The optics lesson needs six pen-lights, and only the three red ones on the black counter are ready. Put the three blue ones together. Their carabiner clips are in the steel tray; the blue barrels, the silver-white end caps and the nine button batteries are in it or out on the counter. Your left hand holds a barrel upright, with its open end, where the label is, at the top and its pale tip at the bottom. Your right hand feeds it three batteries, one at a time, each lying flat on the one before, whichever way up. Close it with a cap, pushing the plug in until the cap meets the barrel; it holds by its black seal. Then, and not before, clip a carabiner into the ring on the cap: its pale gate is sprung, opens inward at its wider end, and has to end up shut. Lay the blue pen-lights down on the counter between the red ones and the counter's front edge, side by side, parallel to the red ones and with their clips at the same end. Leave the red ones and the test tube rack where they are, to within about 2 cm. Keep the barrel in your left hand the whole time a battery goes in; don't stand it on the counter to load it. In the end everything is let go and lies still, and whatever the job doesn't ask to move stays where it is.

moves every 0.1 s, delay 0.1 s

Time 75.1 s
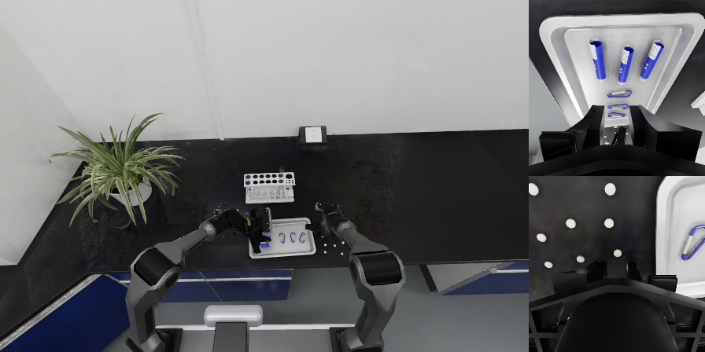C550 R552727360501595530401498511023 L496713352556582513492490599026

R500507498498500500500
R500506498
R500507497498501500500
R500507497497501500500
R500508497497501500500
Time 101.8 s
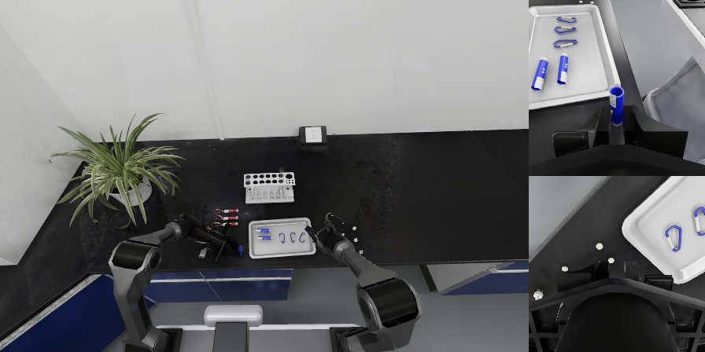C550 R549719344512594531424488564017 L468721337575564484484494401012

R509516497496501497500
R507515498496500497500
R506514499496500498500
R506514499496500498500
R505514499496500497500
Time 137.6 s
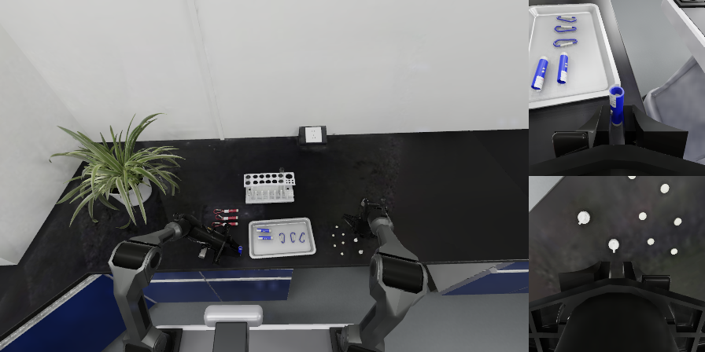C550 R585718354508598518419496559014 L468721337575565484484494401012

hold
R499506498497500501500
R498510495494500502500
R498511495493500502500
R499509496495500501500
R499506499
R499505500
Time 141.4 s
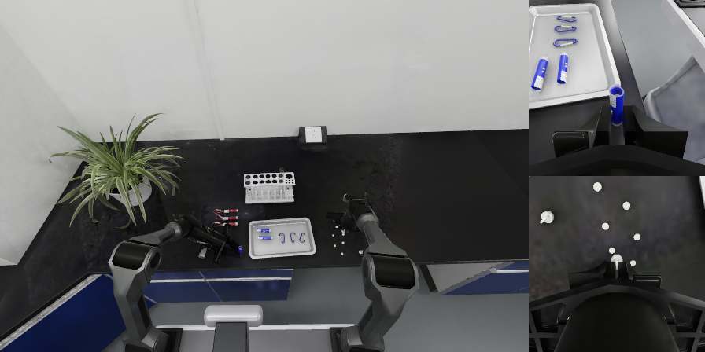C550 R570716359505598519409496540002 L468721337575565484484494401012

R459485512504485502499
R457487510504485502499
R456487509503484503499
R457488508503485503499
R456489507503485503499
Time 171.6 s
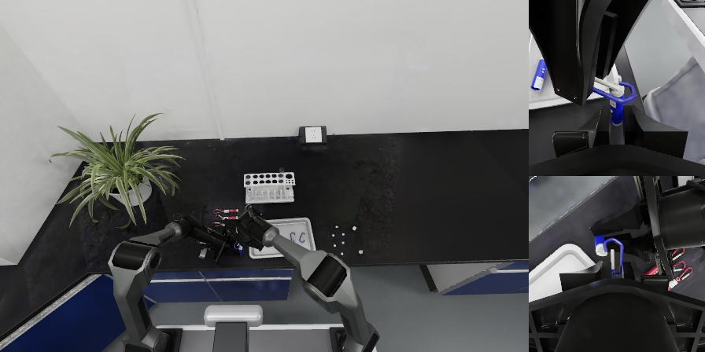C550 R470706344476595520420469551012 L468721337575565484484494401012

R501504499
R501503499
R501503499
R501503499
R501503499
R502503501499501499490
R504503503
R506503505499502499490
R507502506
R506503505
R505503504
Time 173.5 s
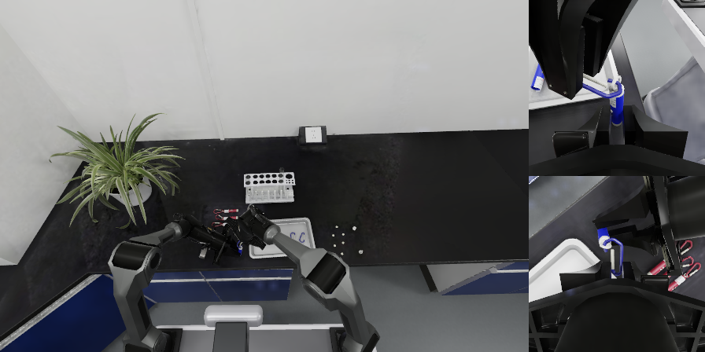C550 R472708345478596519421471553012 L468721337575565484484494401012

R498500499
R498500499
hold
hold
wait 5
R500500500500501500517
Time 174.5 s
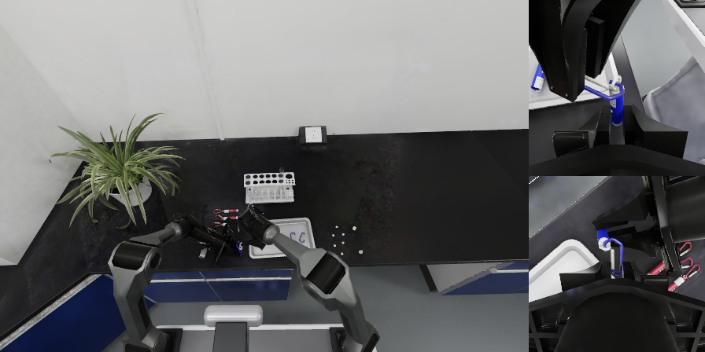C550 R471708345478596519420471553012 L468721337575565484484494401012

R500500500500501500517
R500500500500501500512
hold
hold
hold
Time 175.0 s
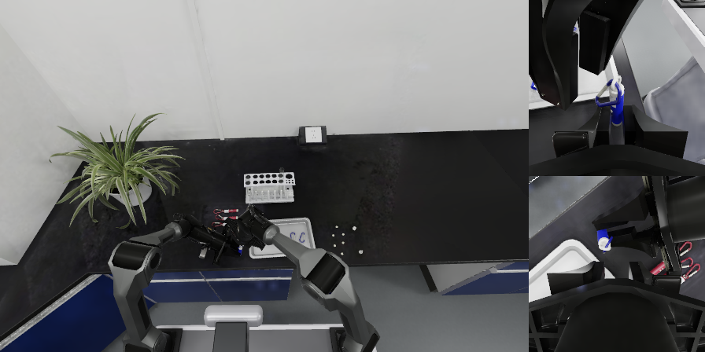C550 R471708345478596519420471553028 L468721337575565484484494401012

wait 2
R503498504501501501500
R506496508501502501500
R510489516502504502500
R515482522504506504500
R522483521504506503500 L497494501505501501490
R527487517503505501500 L494489501509501502490
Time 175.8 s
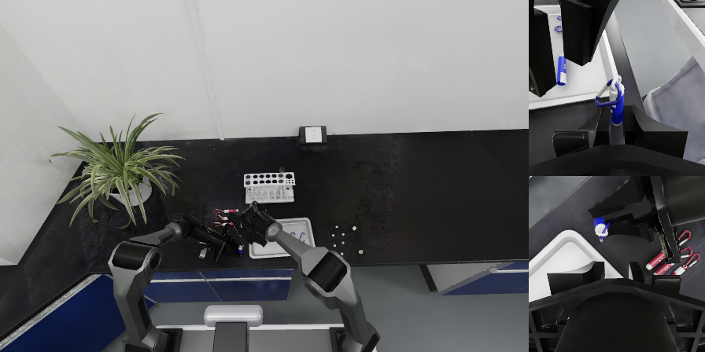C550 R474706349478595521423469556028 L468721337574565484484494401012

R534493516504505499500 L489488503513502504490
R540500516504504497500 L484490506516502506490
R531501513503503497500 L486495506513501505490
R532502513504502497500 L486497507512501506490
R536503513504502497500 L485498507513501507490
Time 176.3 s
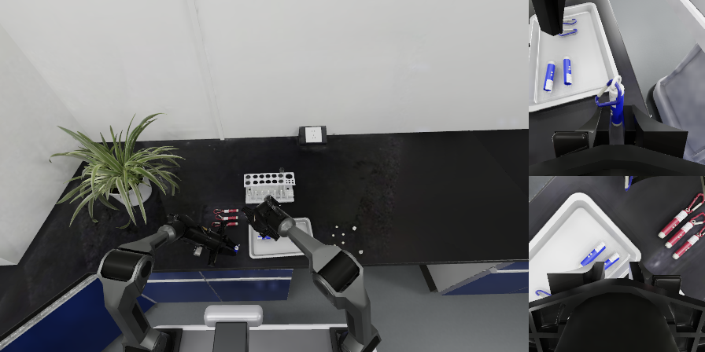C550 R486705355482595525426470561028 L464717337571570492481508402012

R540504514504502496500 L484498508514501507490
R543504514504502495500 L482498508515501508490
R544505512504502495500 L482499509515501508490
R546506511504502495500 L481499510515502508490
R532504508503501496500 L486500509511501506490
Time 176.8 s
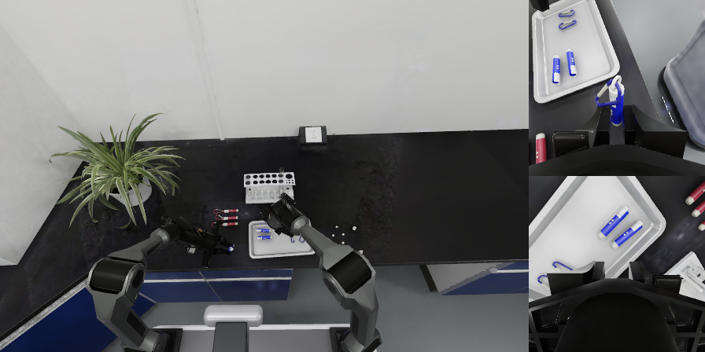C550 R502707359488595529427472563028 L459716338565576501476522405012

R533505506503501496495 L485499510511501507490
R537506505503501495495 L484499510512500508490
R544508505503502494500 L481499511514501509490
R533506504502501496500 L485500511511500507490
R533507502502501496500 L486500511511500506490
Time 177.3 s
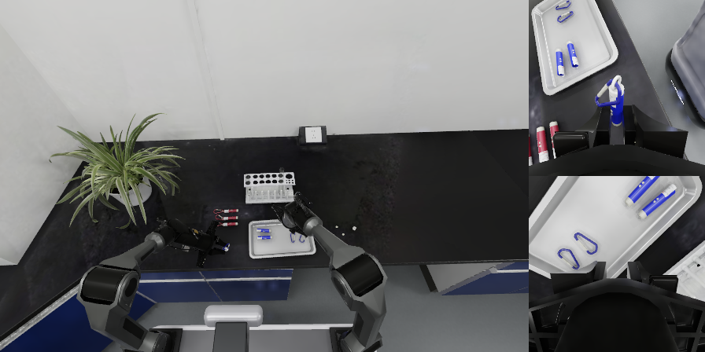C550 R515709360494595531428475564024 L455715339560579508471531409012

R537508500502500495500 L485500511511500507490
R545510500502501494500 L483500512512500508490
R534508500501500495500 L486500512510500507490
R533508498501500495500 L487502512508499506490
R536509495501500494500 L488505512507499506490
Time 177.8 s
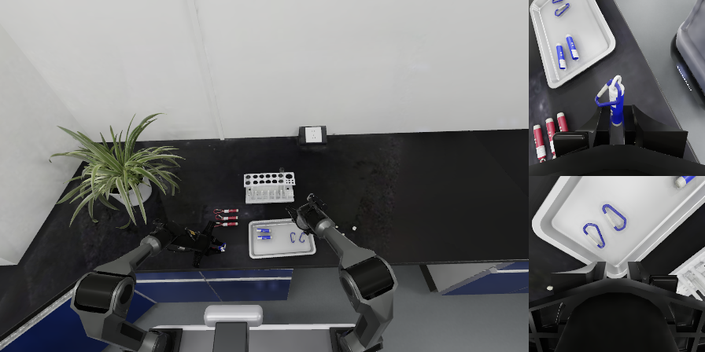C550 R530711360501595533428478566024 L451714339556582514467538414012

R544512493500500493500 L487506512507500507490
R533510495500500495500 L488505512507499506490
R533510493500500495500 L490503511512508506490
R535512490500500495500 L492502511517518508490
R541514487499500494500 L493501511521524509490
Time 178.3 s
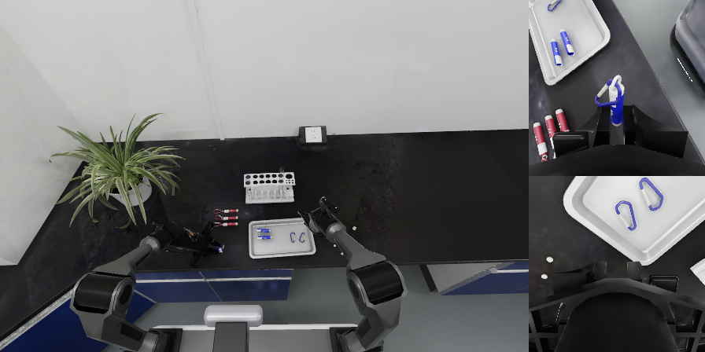C550 R543714358507594533428482567024 L449716340553583515460541418012

R530511491499499495500 L494501511517517507490
R526511491498499495500 L494500511519520507490
R524511490498499496500 L494500511521523508490
R525513488498499496500 L494500511522525509490
R522512489498499496500 L495500511520522508490
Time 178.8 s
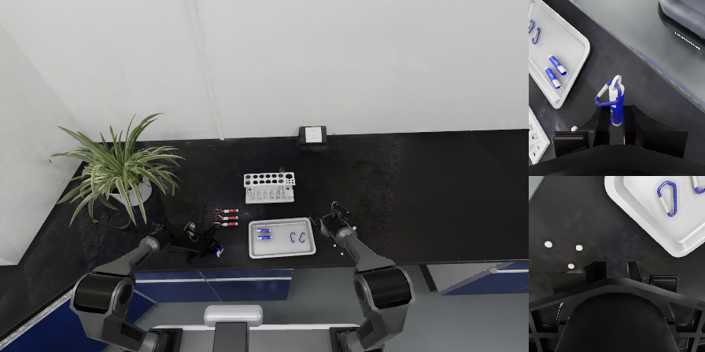C550 R554717354512594532428487568024 L448716339553583515433552447012

R517510492498499497500 L495500512516515506490
R513511493498499498500 L495500512516515506490
R511512493497499498500 L495501512516516506490
R510512493497499498500 L495500512516516506490
R510513493496499498500 L495500511516515506490
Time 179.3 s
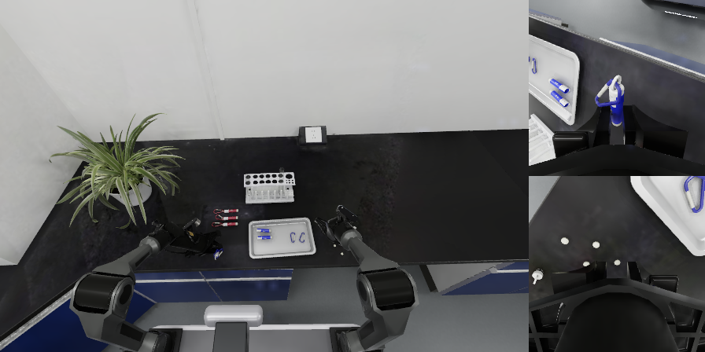C550 R559719351515594531428489568024 L448716340554583515420556477012

R510514493496498498500 L495501511515515506490
R510515492496498498500 L495501511515515506490
R508515493496499498500 L495500512513511505490
R506514494496499498500 L495500512521525508490
R505512495496499499500 L495500511530539511490
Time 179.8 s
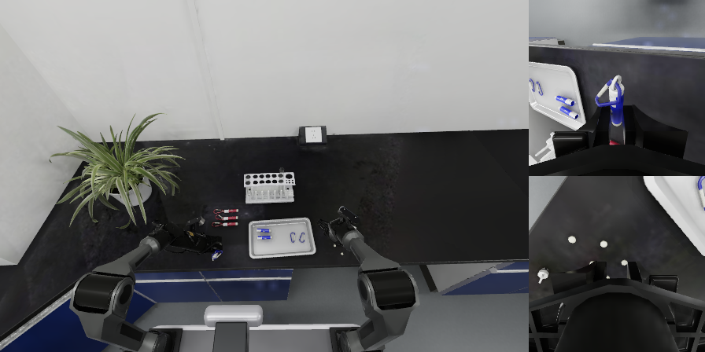C550 R561720350515594530427490568024 L448716340554583515416554505012

R504512495497500499500 L495500511538551514490
R504511495497500499500 L495500512540555515490
R504511495497500499500 L495500512540556515490
R503509495 L495500511541556515490
R502506497 L495500512536548513490
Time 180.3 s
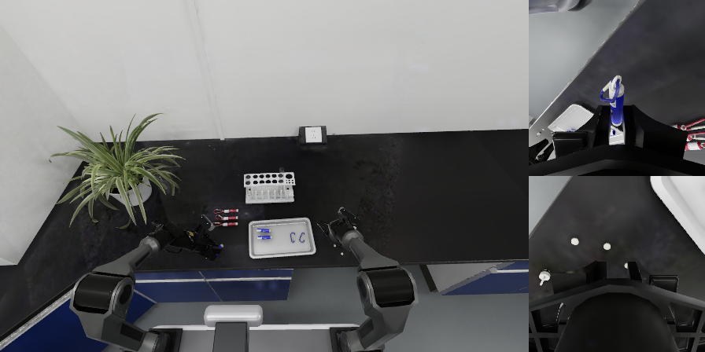C550 R562722350516595528427492568024 L448716340553583514443524579012

R501503498 L496500512530540511490
L496500512519523507490
L496500512512510505490
L496500512507502503490
L496500512505499502490
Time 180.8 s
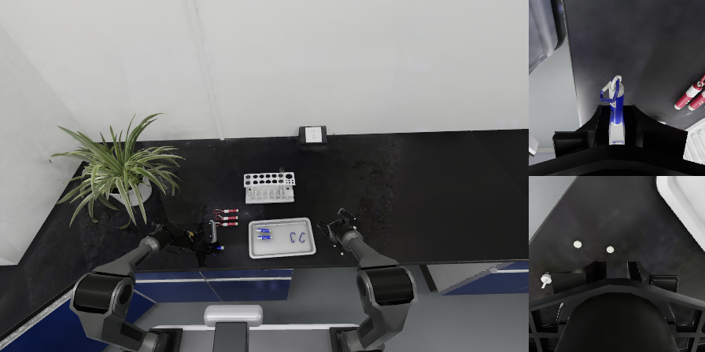C550 R562723349516595527427493568024 L448716340553584514483495598012

L495500512504499502490
L496500512504498502490
L496500510504498502490
L497501507502499502490
L498501504
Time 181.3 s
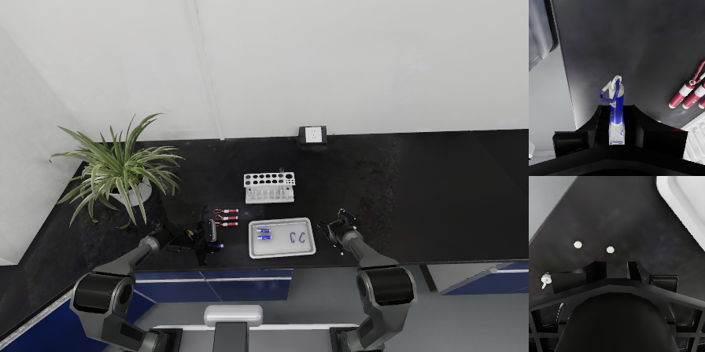C550 R562723349516595527427493568024 L447716342552584516482492598012

L499500502
hold
hold
hold
L505507500498501500490
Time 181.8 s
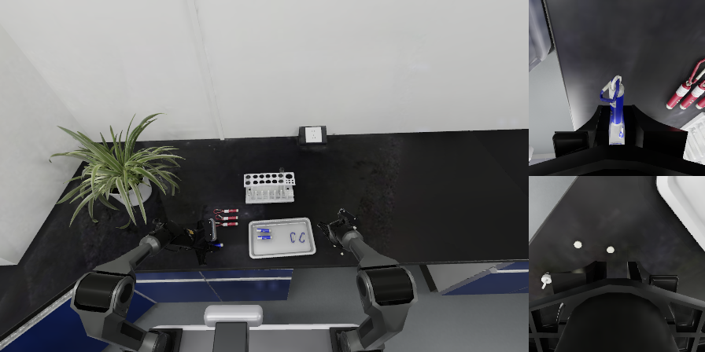C550 R562723349516595527427493568024 L447716343551584517483491598012

L510515500496503500490
L517516501496505500490
L524512500497508500490
L526508500499508500490
L525507499499508500490
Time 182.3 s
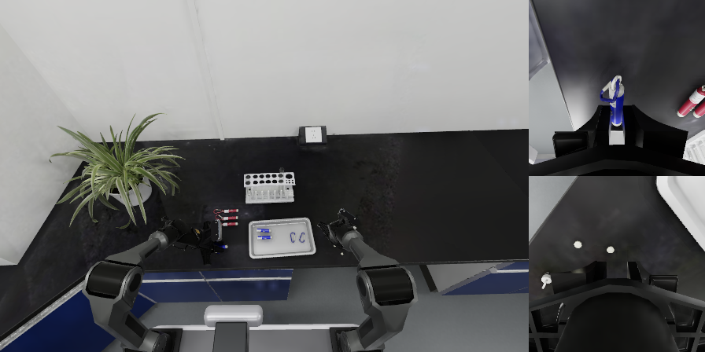C550 R562723349516595527427493568024 L451721343551586510488495599012

L521508499499507500490
L519509499498505500490
L514509499498504500490
L510510498498503500490
L506508498498502500490
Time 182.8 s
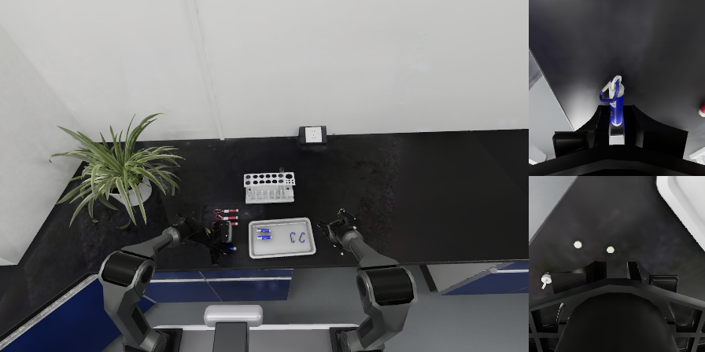C550 R562723349516595527427493568024 L458726344551586504495498600012

L505507498498501500490
L504503499
L504501498
L503501497499501500514
L503501496499501500508
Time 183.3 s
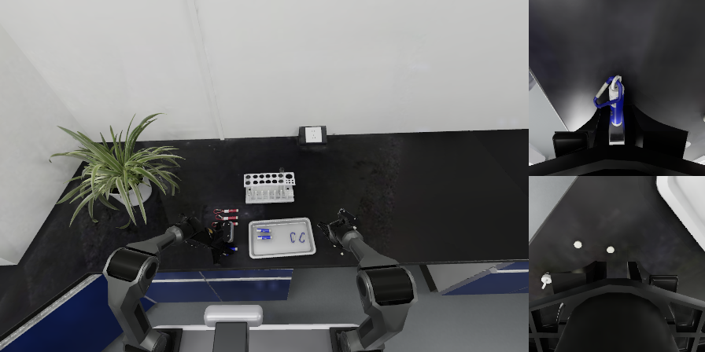C550 R562723349516595527427493568024 L459728344550586502495500600013

L502501496
L502501495
L502501495
L502500496
L502501496
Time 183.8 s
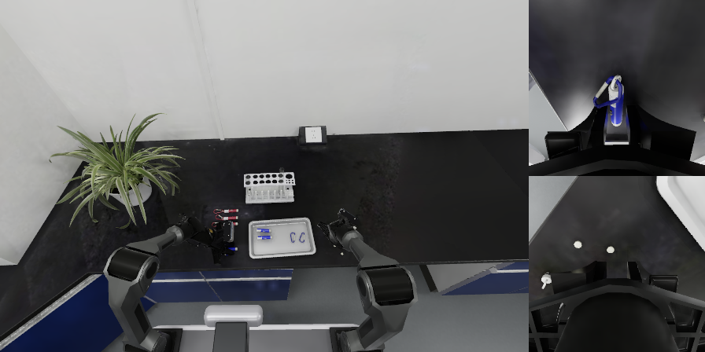C550 R562723349516595527427493568024 L459729344550586502495500600020

L501501496
L500501497
L500492500502501499500
L501483502505501498500
L504476505507501498500
L507471508508501498500
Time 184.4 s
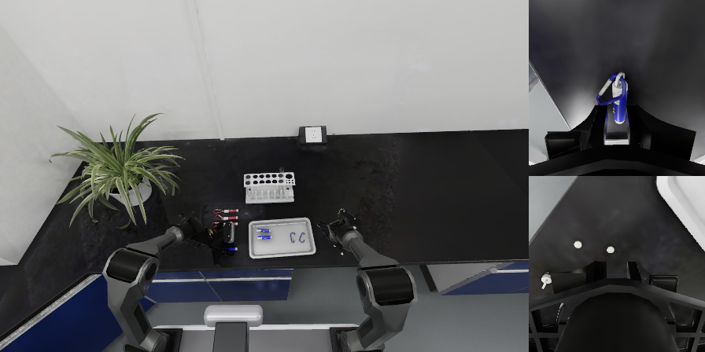C550 R562723349516595527427493568024 L460727344551586503496499600020

L517473515506500498500
L525476522505500498500
L533480525503500498500
L536485525502501498500
L530489520
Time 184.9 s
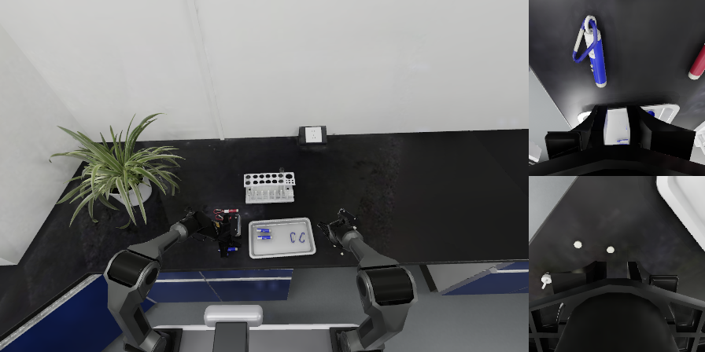C550 R562723349516595527427493568024 L469720349553585507498493600020

L531490519
L534489520
L535488520501499498500
L532488517
L527488515502499498500
